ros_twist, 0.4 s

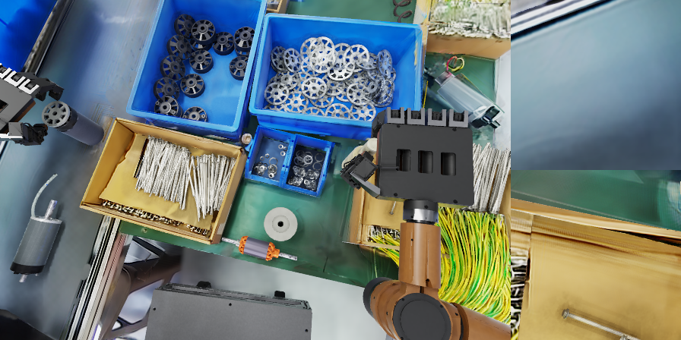R 604 -310 225, 13 11 -99, -78 62 -4, 14, tips -94 -82 141, -97 -114 144, -54 -103 134, -37 -90 43, -19 -109 35. L 658 515 144, 1 26 -97, 96 26 7, 60, tips -91 70 152, -122 146 146, -84 150 152, -37 90 39, -18 109 35. Camera 414 -128 766, 22 9 -97, 11 -99 -7

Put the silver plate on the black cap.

right_twist: {linear: {x: 0.000, y: 0.000, z: 0.000}, angular: {x: 0.00, y: 0.00, z: 0.00}}
right_gripper: {position: 0.013}
right_thumb: {thumb_x: 0.000, thumb_y: 0.000, thumb_z: 0.000}
right_index: {index_x: 0.000, index_y: 0.000, index_z: 0.000}
right_middle: {middle_x: 0.000, middle_y: 0.000, middle_z: 0.000}
right_ring: {ring_x: 0.000, ring_y: 0.000, ring_z: 0.000}
right_little: {little_x: 0.000, little_y: 0.000, little_z: 0.000}
left_twist: {linear: {x: 0.000, y: 0.000, z: -0.006}, angular: {x: 0.00, y: 0.00, z: 0.00}}
left_gripper: {position: 0.058}
left_thumb: {thumb_x: 0.000, thumb_y: 0.000, thumb_z: 0.000}
left_index: {index_x: 0.000, index_y: 0.000, index_z: 0.000}
left_middle: {middle_x: 0.000, middle_y: 0.000, middle_z: 0.000}
left_ring: {ring_x: 0.000, ring_y: 0.000, ring_z: 0.000}
left_little: {little_x: 0.000, little_y: 0.000, little_z: 0.000}
